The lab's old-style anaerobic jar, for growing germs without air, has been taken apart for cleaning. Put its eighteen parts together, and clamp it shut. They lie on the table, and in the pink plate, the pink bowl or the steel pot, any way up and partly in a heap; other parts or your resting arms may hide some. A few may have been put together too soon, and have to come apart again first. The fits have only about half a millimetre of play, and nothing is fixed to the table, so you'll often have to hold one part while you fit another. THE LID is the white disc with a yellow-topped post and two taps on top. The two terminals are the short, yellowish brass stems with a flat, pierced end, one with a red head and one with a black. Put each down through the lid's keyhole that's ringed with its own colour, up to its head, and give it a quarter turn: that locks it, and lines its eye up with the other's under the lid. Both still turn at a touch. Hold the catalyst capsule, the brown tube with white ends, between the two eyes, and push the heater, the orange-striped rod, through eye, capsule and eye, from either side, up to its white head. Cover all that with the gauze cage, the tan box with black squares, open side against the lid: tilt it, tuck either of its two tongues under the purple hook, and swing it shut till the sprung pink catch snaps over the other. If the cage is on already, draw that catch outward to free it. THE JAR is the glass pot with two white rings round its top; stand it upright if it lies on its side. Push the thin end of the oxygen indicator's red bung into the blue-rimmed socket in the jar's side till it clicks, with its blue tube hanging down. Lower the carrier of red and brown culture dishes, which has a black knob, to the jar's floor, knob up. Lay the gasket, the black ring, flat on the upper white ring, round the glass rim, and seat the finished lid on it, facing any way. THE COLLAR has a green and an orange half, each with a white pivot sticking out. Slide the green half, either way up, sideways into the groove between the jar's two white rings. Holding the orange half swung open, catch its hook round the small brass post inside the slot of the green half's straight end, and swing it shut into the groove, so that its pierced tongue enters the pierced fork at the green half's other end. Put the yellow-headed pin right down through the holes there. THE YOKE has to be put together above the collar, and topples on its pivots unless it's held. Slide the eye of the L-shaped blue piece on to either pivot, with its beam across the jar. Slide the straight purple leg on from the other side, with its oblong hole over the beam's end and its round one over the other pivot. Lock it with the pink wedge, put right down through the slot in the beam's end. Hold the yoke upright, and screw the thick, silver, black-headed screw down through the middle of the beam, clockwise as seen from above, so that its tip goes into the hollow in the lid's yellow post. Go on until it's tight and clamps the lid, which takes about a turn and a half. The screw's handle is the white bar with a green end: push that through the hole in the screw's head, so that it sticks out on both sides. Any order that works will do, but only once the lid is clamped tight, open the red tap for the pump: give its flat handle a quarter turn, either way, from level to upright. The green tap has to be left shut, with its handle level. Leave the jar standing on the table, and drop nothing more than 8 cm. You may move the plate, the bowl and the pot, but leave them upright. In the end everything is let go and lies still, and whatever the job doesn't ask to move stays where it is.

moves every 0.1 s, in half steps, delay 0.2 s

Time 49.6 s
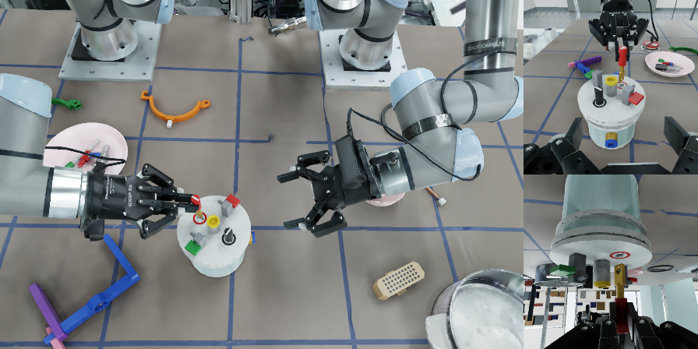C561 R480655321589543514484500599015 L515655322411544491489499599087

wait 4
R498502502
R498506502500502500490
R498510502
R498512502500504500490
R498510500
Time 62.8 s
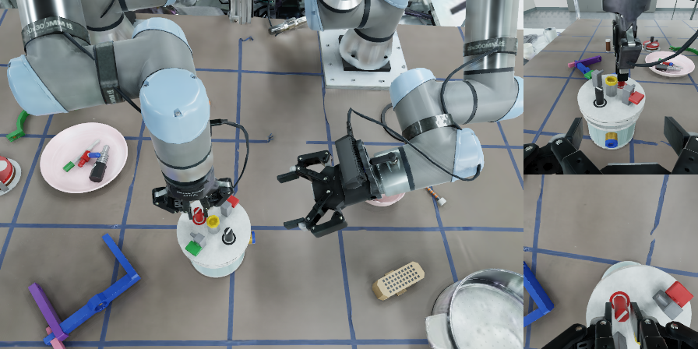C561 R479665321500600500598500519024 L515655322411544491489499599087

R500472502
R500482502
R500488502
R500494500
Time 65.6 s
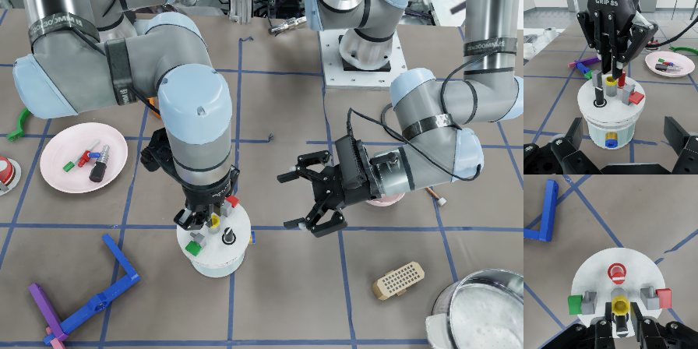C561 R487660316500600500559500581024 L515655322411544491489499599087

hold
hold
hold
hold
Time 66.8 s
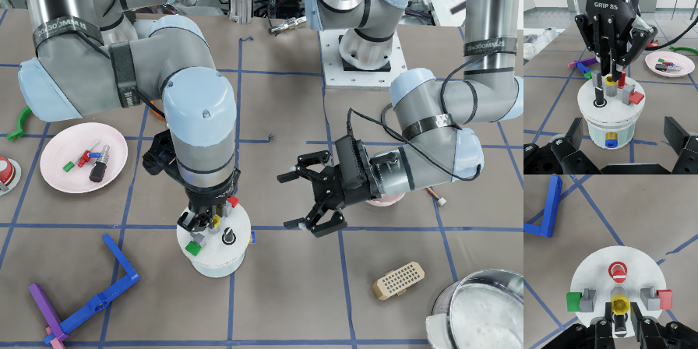C561 R487661316499600500556501583026 L515655322411544491489499599087

R498538500
R498534500
R498526500
R498518500
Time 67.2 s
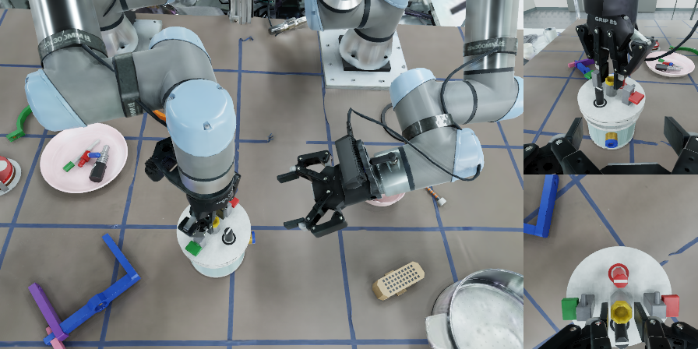C561 R487666316499600500556500583032 L515655322411544491489499599087

R498510500500498500468
R498506500500498500468
R498504500500500500468
hold
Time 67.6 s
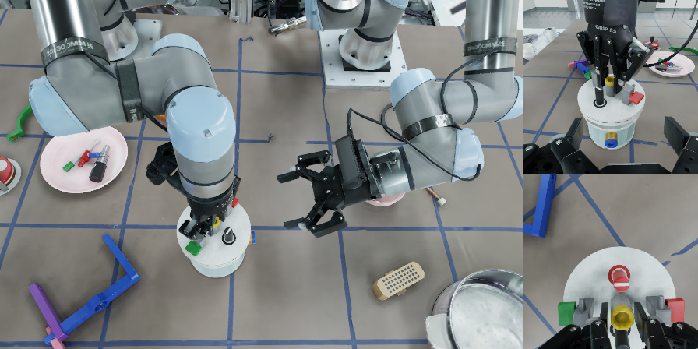C561 R487668316499600501556500583032 L515655322411544491489499599087

R500500500500500500476
R500500502500500500476
R500496502500500500476
R500494502
R500488502
R500484502
R500474502
R500462500
R500452498
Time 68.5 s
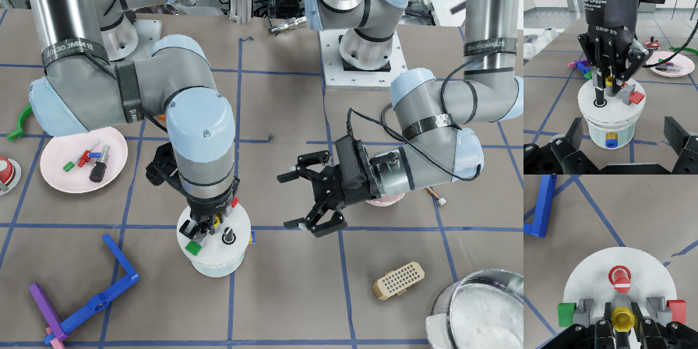C561 R487668316499600501556500583025 L515655322411544491489499599087

R500446498
R500444498
R500442498
R502442498
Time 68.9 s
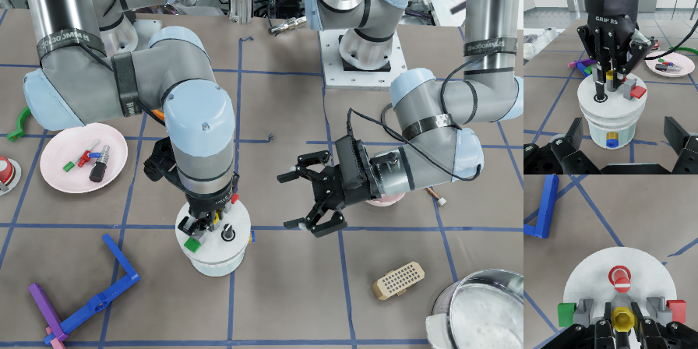C561 R487664316499600501556500583025 L515655322411544491489499599087

R502452498
R502464498
R502474498
R502482498
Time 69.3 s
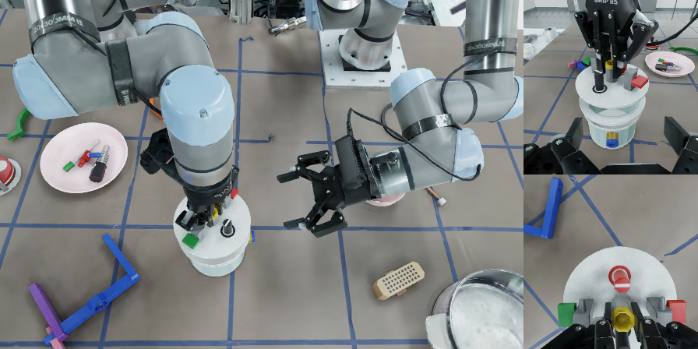C561 R487659316499600501556500583025 L515655322411544491489499599087

R502486500
R502490500
R502492500
hold
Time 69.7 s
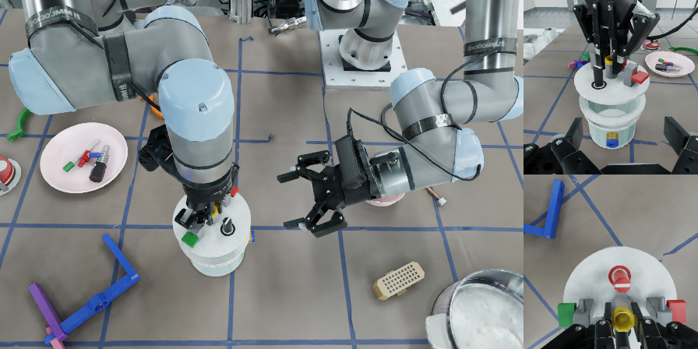C561 R487657316499600501556500583024 L515655322411544491489499599087

hold
hold
hold
hold
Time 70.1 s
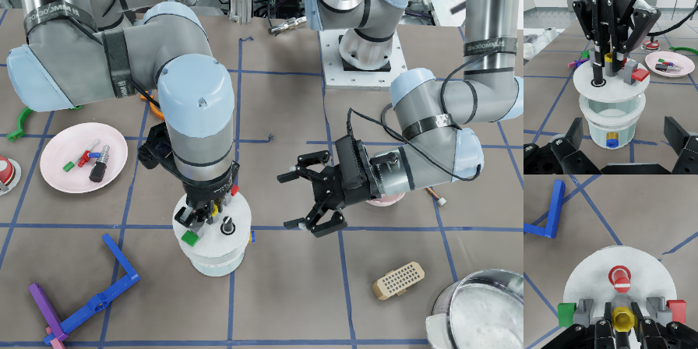C561 R487656316500600500556500583024 L515655322411544491489499599087

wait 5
R498504504
R496504512508502500490
R492502526516502498490
R489500542526504498490
R485494558536506495490
R481486576544510495490
R479476592554512493490
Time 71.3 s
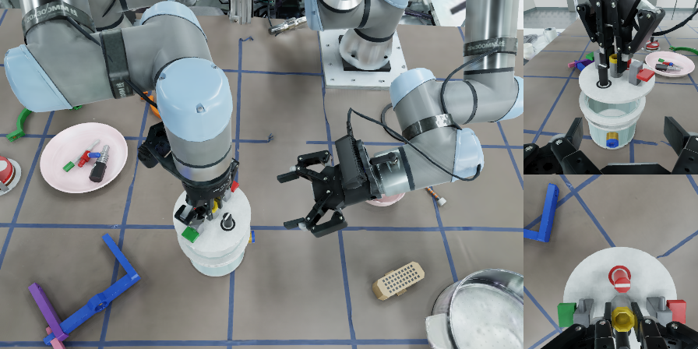C561 R486657319500600506556495582024 L515655322411544491489499599087

R480464608560516491490
R480450618568518491490
R482434626572522489490
R484416630574524489490
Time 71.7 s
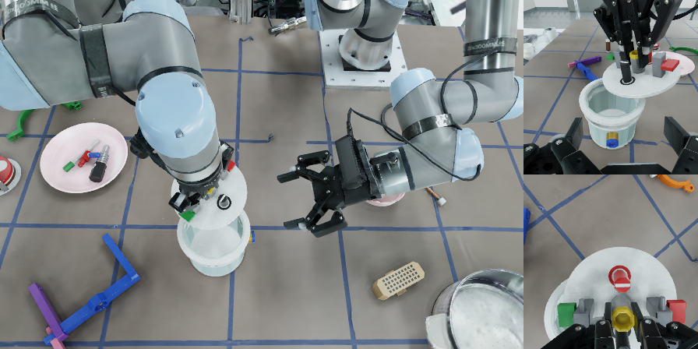C561 R484654329503596526560477577024 L515655322411544491489499599087

R488398630576528489490
R492384626576530489490
R496372618576530491490
R500366606572532491490
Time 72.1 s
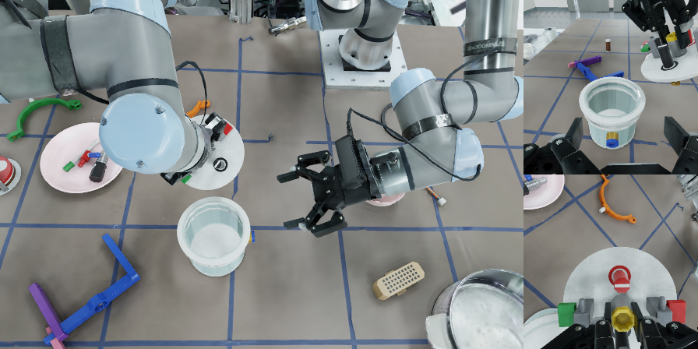C561 R482646345511584553564453560024 L515655322411544491489499599087

R504364594568532493490
R505366580562530493490
R507374566556528495490
R507388552548526495490
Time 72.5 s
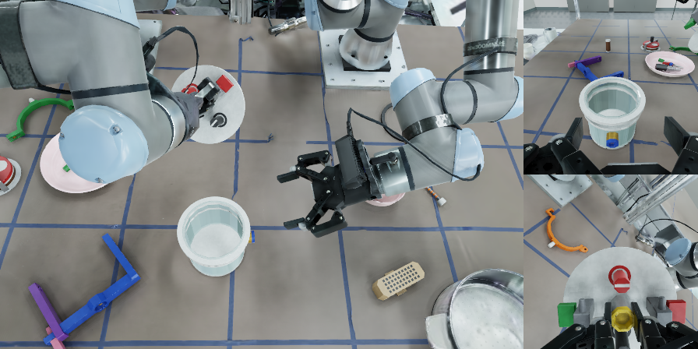C561 R482631358522564574568436535024 L515655322411544491489499599087

R507406538540520497490
R504430526528516498490
R502454514518510498490
R500472508510506500490
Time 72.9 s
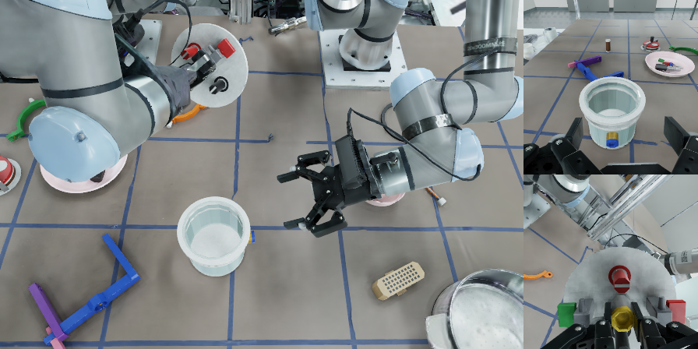C561 R483617365532547582570429513024 L515655322411544491489499599087

R500486502506504500490
R500492500
R500496500
hold
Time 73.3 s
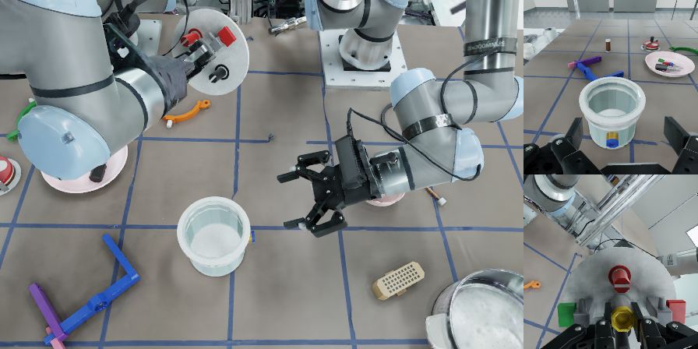C561 R483613367535542584570429507024 L515655322411544491489499599087

hold
R502502502510504500490
R508510506532518497490
R520520504564538497490
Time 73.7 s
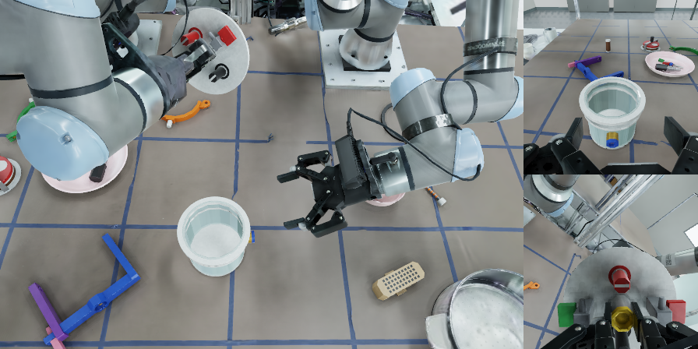C561 R483613367535541584570429506024 L515655322411544491489499599087

R530530492598560498490
R537542463628578502490
R537554431644590510490
R530568404648592516490
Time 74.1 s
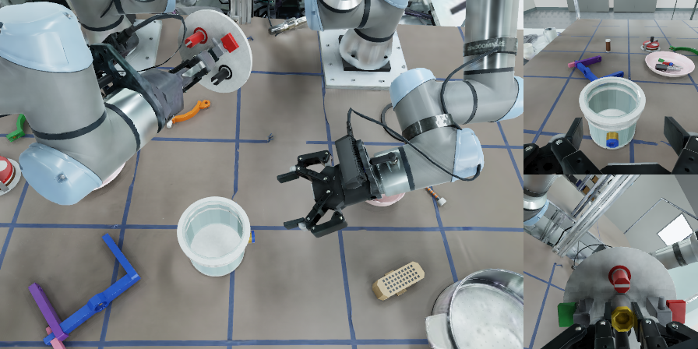C561 R485614367547521586568429480024 L515655322411544491489499599087

R520578392636584520490
R510572404610564518490
R503556432574542513490
R499538460544524507490
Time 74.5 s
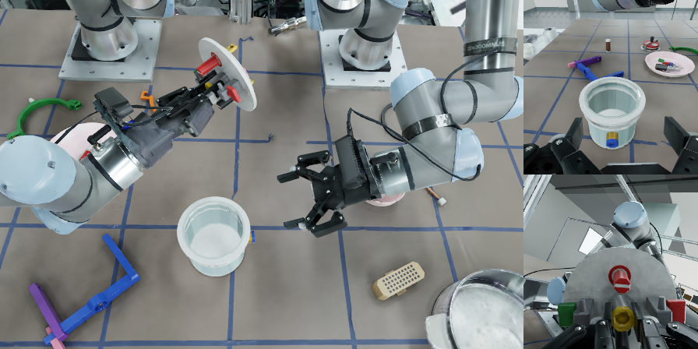C561 R490621358575479562552462424024 L515655322411544491489499599087

R500522480524512504490
R500512492510506502490
R500506498
hold
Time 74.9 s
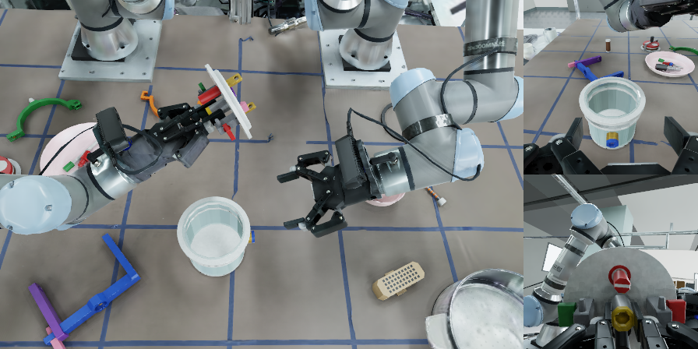C561 R490626351584469545542484411024 L515655322411544491489499599087

hold
hold
hold
hold
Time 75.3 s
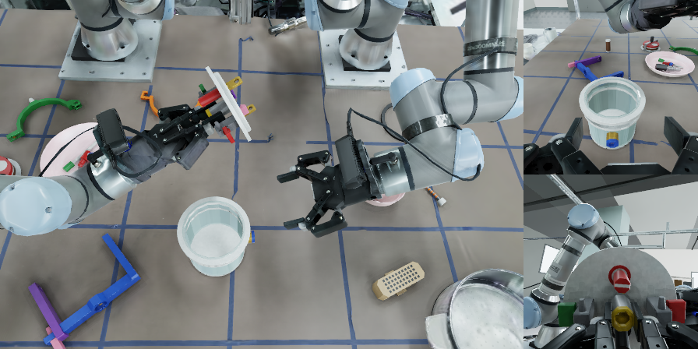C561 R490627351585469543541486410024 L515655322411544491489499599087

L500494504
L496476512498496500500
L490448524494490498500
L485414542490484498500
L479382564486478498500
L473358586484472500500
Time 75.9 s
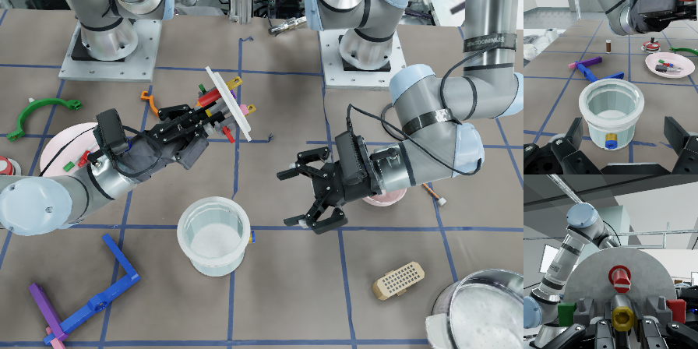C561 R490627351585469543541486410024 L514653323411545489487500599087

L468342609482468504500
L466338627480468508500
L464340643478468512500
L464352649478472514500
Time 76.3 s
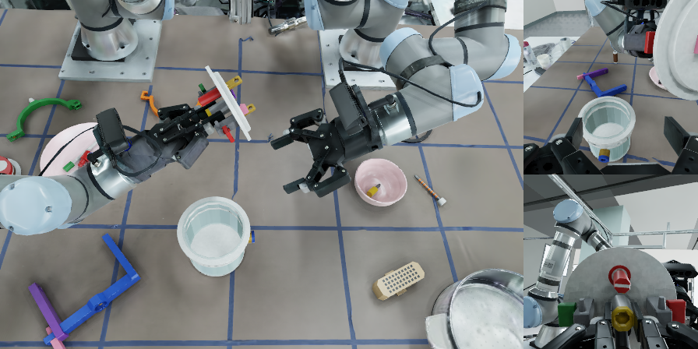C561 R490627351585469544541485410024 L511637332413544477477506597087

L466372645480476516500
L470396630484480514500
L478424602488486512500
L485452568492490508500
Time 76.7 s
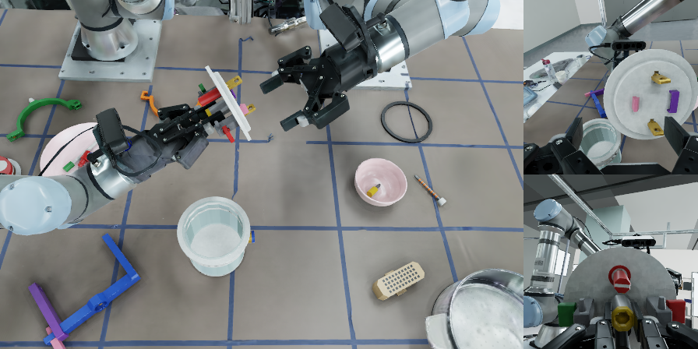C561 R490627351585469544541485410024 L507619349415537462465513593087

L493474540496494504500
L496488522
L498494510
L498498506
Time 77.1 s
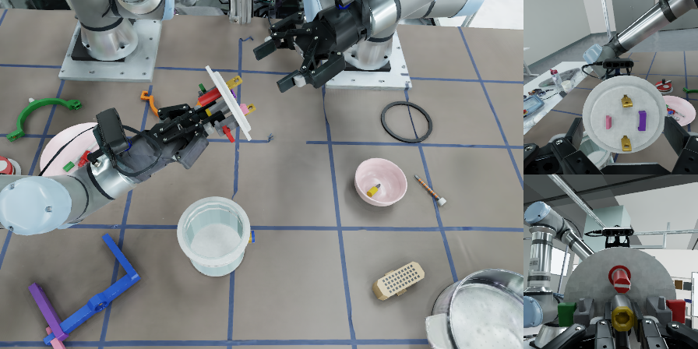C561 R490627351585469544541485410024 L505612358415532457460515590087

hold
hold
hold
L500518498
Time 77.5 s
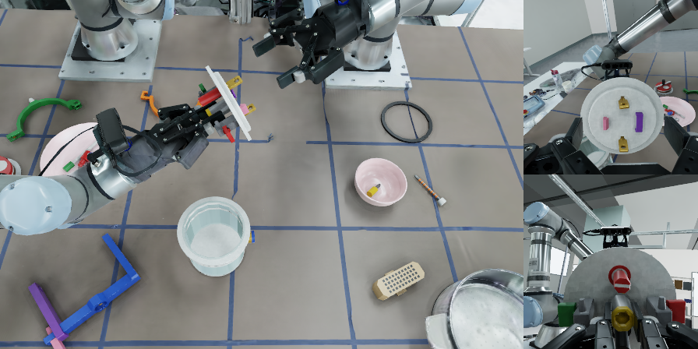C561 R490627351585469544541486410024 L505612359416531456459515590087

L500552498
L500570498
L500562498
L500544500
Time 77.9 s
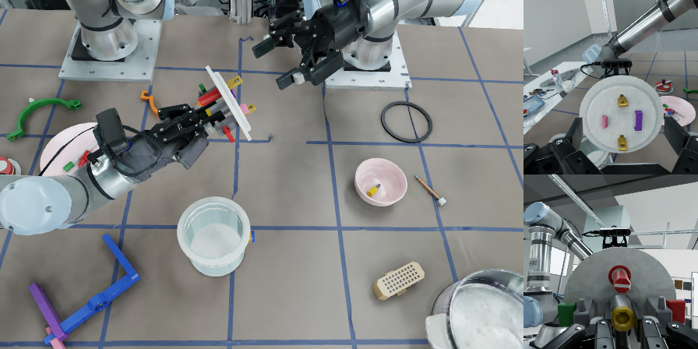C561 R490627351585469544541486410024 L505614359416531456459515590087

L502526500
L502514500
L502508498
L502504498
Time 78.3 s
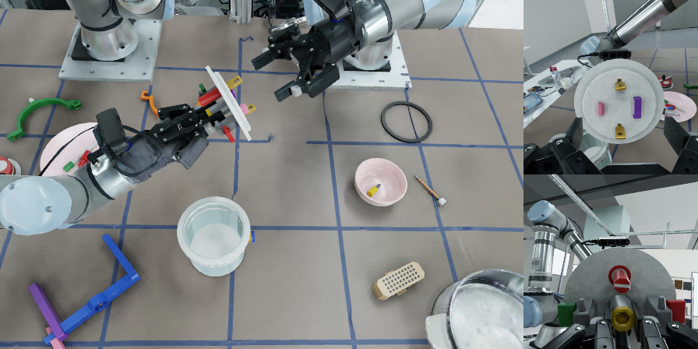C561 R490627351585469544541486410024 L505620359416531456459515590087

hold
hold
hold
hold
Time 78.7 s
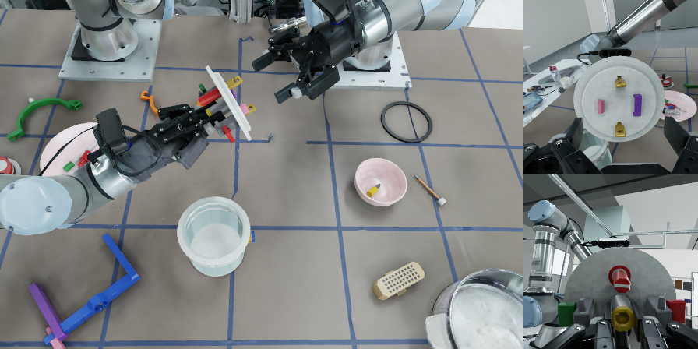C561 R490627351585469544541486410024 L505620359416531456459515590087

L494500496500500500488
L488504494498500500488
L480506490498500500488
L476508488
L474508488
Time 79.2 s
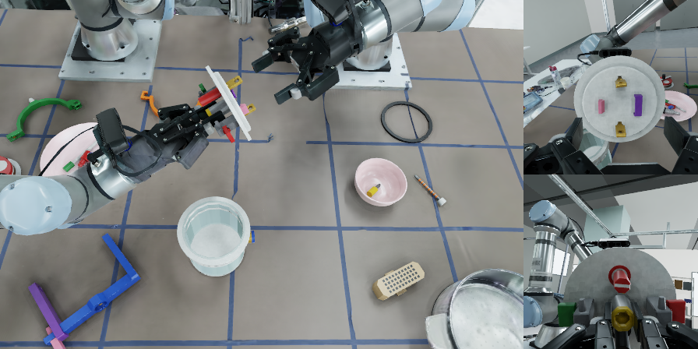C561 R490627351585469543541486410024 L505621359416531456459515590082

L476506488
L476506488
L478506488
L480506488
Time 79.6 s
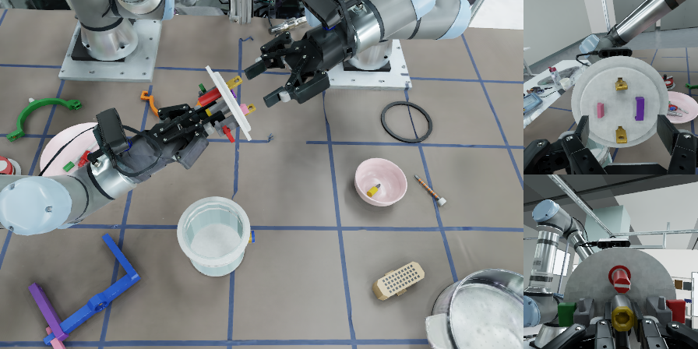C561 R490627351585469543541486410024 L502622357416531456459516590076

L482506490
L484504490
L484504492
L486504492
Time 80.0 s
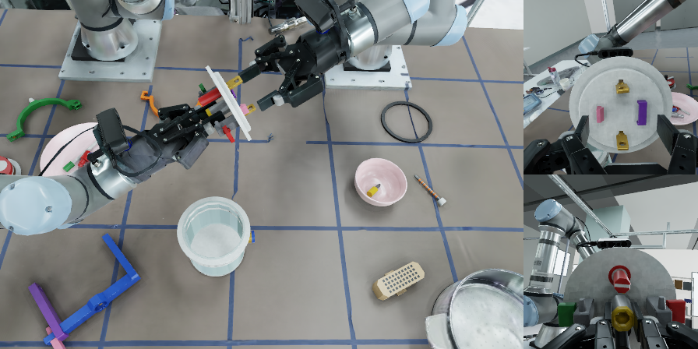C561 R490627351585469544541486410024 L499623356416531456459516590076

L486504494
L488502494
L490502496
L490502496
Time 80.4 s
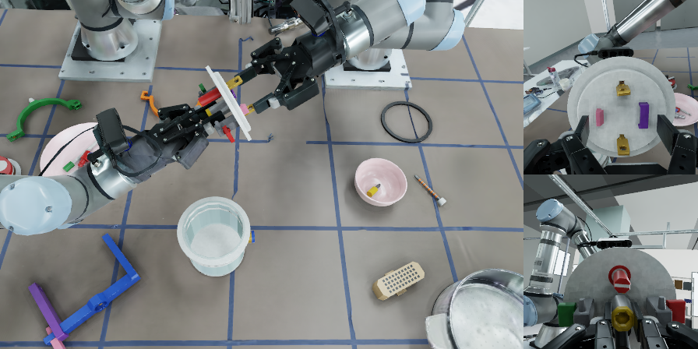C561 R490627351585469544541486410024 L498623355416531456459516590076

L492502496
L492502496
L492502496
L492502496
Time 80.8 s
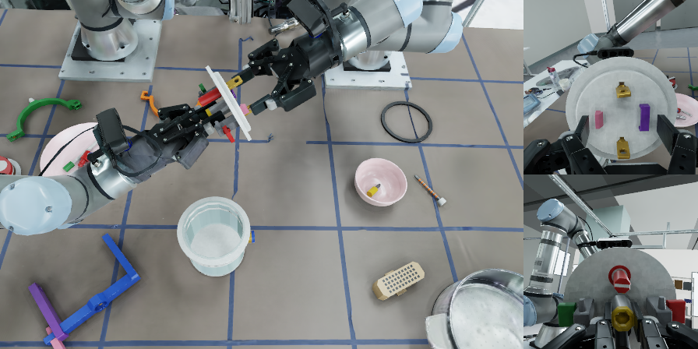C561 R490627351585469544541486410024 L497624355416531456459516590076

L492500496
L494500496
L494500496
L492500496
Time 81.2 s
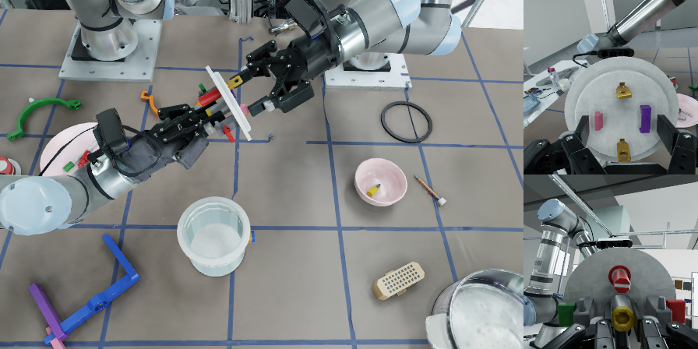C561 R490627351585469544541486410024 L496624354416531456459516590076

L492502496
L492502496
L494500498
L496500498
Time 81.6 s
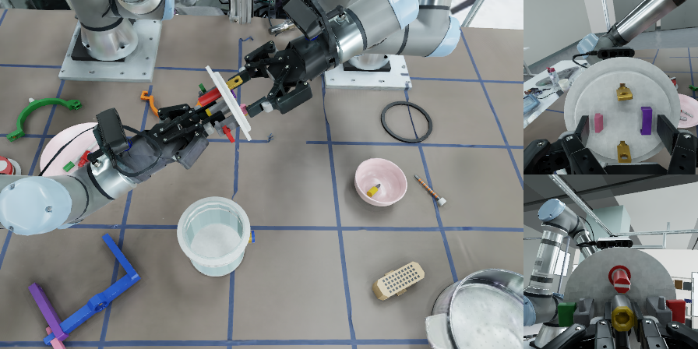C561 R490627351585469544541486410024 L495624354416531456459516590076

L498500500500500502460
L498500500500500502460
L498500500500500502460
hold
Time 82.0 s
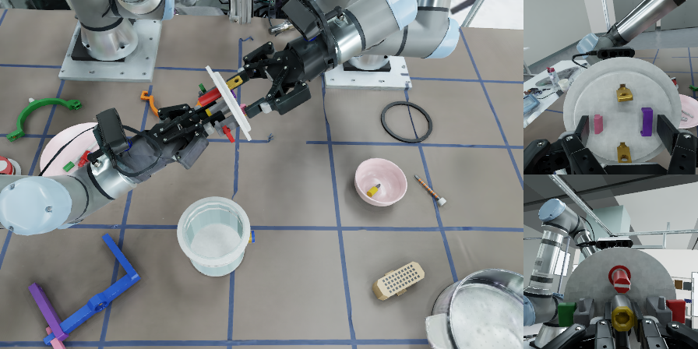C561 R490627351585469544541486410024 L495624354416531456459516590075

L500500500500500500460
L500500500500500500460
L500500500500500500460
hold
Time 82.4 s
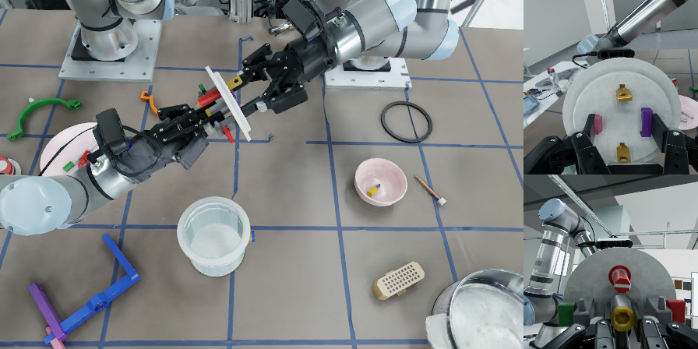C561 R490627351585469543541486410025 L494624354415530456459516590062

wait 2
R500500500500500500520
R500500500500500500520
R500500500500500500520
R500500500500500500520
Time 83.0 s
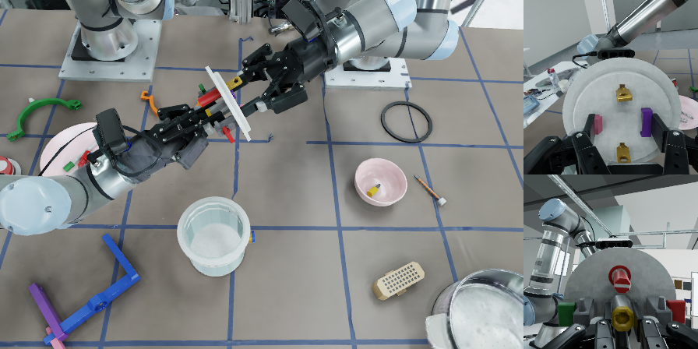C561 R490627351585469543541486410025 L494624354415530456459516590062

R500500500500500500519
R500500500500500500505
R500500500500500500505
R500500500500500500505
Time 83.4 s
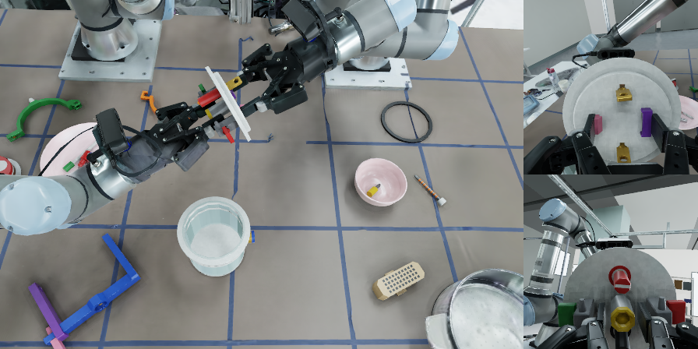C561 R490627351585469543541486410038 L494624354415530456459515590062

R496502498500500500505
R492504496500500500505
R488504494500500500505
R484506492500500500505
R482506490500500500505
R480506488500500500506
R484506490500500500506
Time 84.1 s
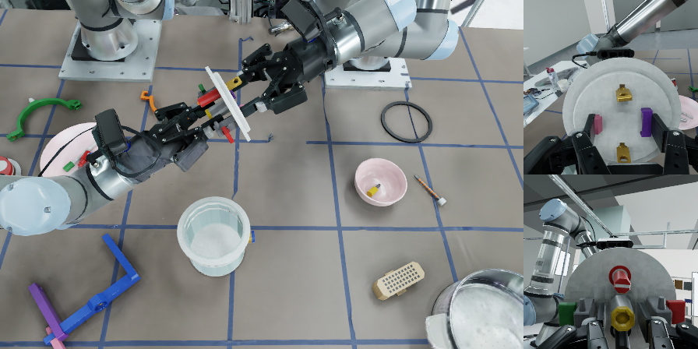C561 R489627351584469544541486410038 L494624354415531457459515590062

R500500500500500500505
R500500500500500500505 L502496500
R502498500500500500505 L504496500
R502498500500500500505 L504496500
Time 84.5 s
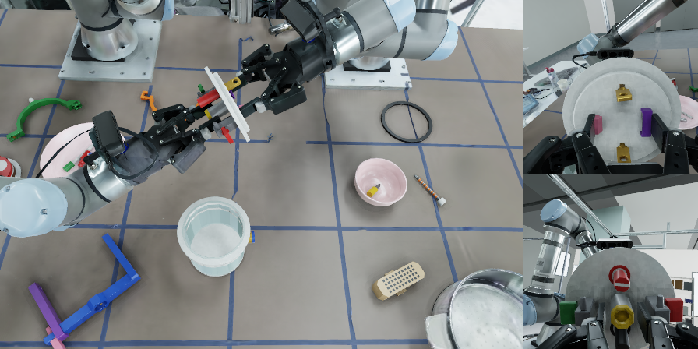C561 R488628351584469544541486410038 L494625354415531457459515590062

R502500500500500500493 L504496500
R500500500500500500493 L502496500
R500500500500500500493 L502496500
hold
hold
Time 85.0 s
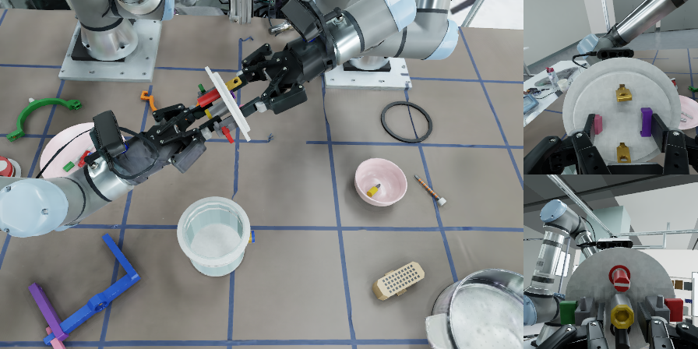C561 R488628351584469544541486410038 L494625354415531457459515590062

hold
R496502498
R500500500
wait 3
R496502498
R492504496
R488504494
R484506492
R484506492
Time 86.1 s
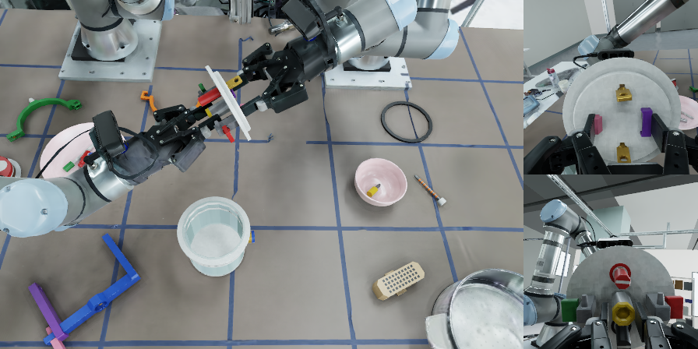C561 R488628351584469544541486410032 L494624354415530456459516590062

R486506492
R488504492
R488504492
R490504492
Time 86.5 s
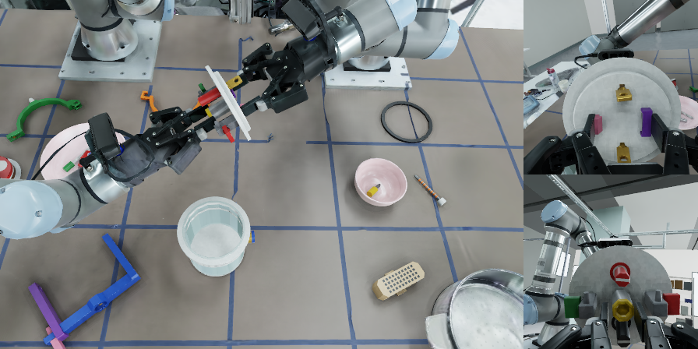C561 R486628350584469544541486410032 L494624354415530456459516590062

R490504494
R490504494
R490502494
R492502494
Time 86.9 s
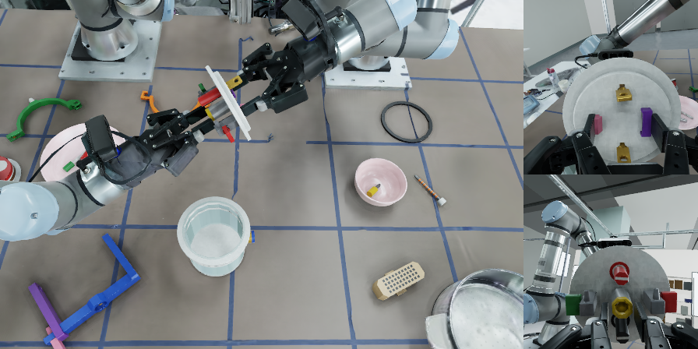C561 R485629349584469544541486410032 L494624354415530456459516590062

R492502494
R492502496
R492504496
R492504496
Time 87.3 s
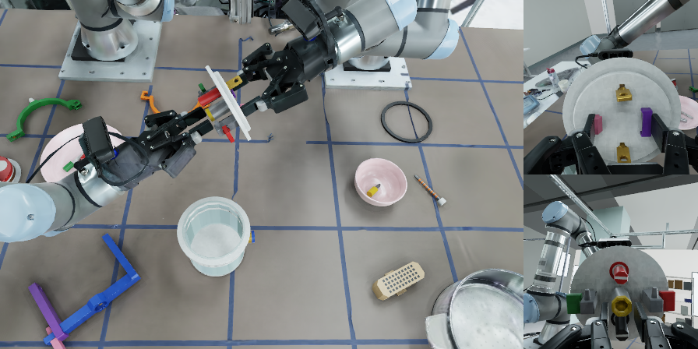C561 R484629349584469544541486410032 L494624354415530456459515590062

R492504496
R492504494
R492502494
R492502496
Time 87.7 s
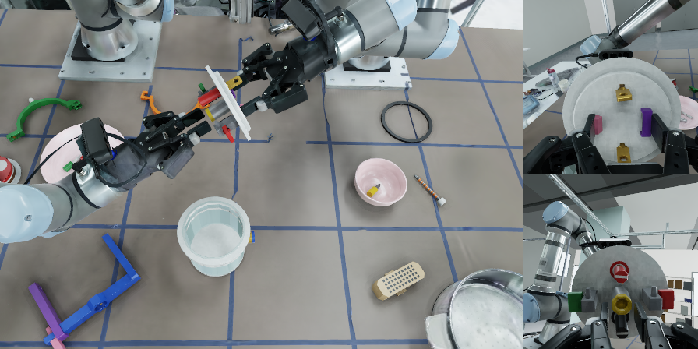C561 R483629348584469544541486410032 L494624354415530456459515590062

R494502496
R496502498
hold
hold
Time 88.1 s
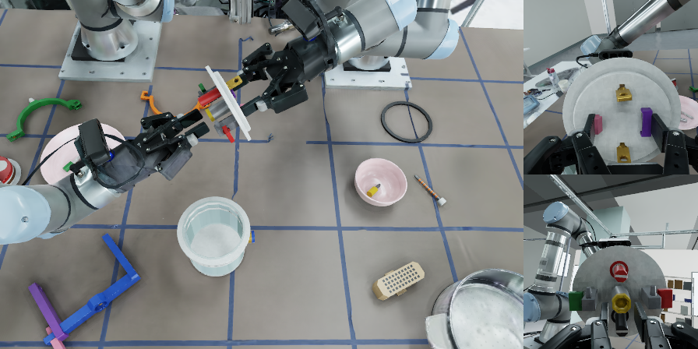C561 R483630348584469544541486410032 L494624354415530456459516590062

hold
R496500502
R490502510498496504500
R480508522496494506500
R469514539494490512500
R455520555492486518500
R445530569490484524500
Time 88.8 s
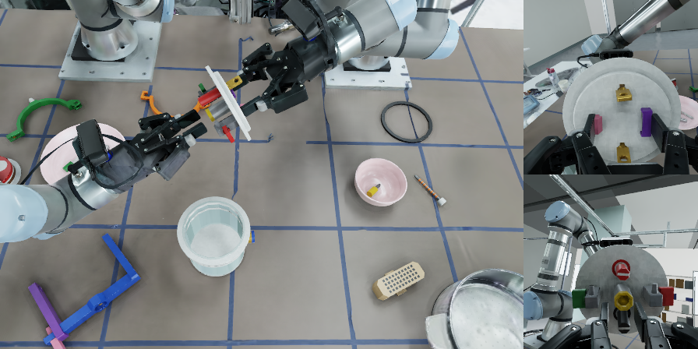C561 R481630349584470545543486411032 L494624354415530456459516590062

R435542579489482532500
R429554583487482540500
R423566585485482548500
R421578583485486554500
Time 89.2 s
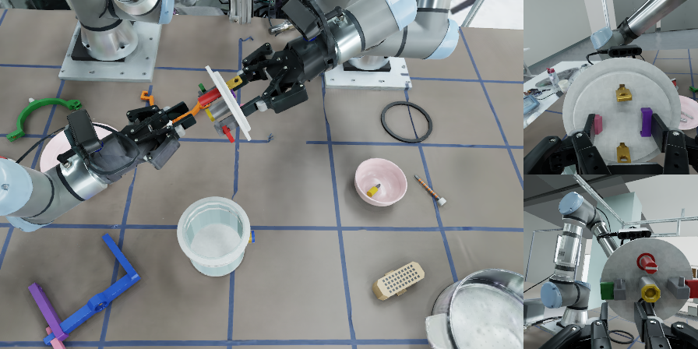C561 R475634356583479551549487414032 L494624354415530456459516590062

R419586577485490558500
R419590569485494562500
R421592561485500564500
R425588551487504562500
